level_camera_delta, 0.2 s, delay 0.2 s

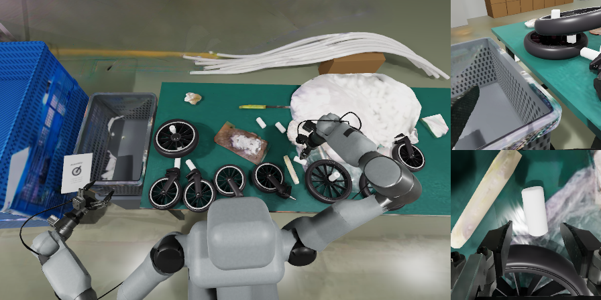R 407 1099 478, 0 100 0, 59 0 80, 49. L -546 1034 299, 44 27 86, 89 0 -46, 100. Camera 1182, 0 91 42, 100 0 0

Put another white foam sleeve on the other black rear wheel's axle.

R502514501496493493501
